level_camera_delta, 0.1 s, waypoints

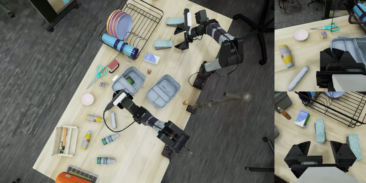R 246 1147 568, -73 69 0, -1 0 100, 83. L -142 1151 210, -62 51 59, 69 -1 72, 4. Camera 1244, -1 98 19, 100 1 0

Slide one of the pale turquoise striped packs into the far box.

R485545510499500500501 L500500500499499500496
